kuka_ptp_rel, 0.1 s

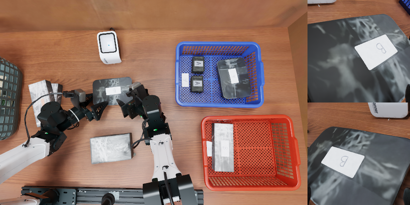R joints 12 111 45 31 -34 6, 416 -59 69, 56 71 -43, 58 -71 -40, 83. L joints -13 111 40 38 26 -12, 404 65 54, 63 -62 -47, -46 -78 42, 86. Camera 305 -196 699, 13 4 -99, 1 -100 -4

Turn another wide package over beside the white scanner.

R: PTP_REL {A1 0.06, A2 -2.03, A3 1.32, A4 -4.58, A5 -0.04, A6 0.28}
R: GRIP(82.4)
L: PTP_REL {A1 0.05, A2 -2.23, A3 1.25, A4 -4.99, A5 0.26, A6 -0.36}
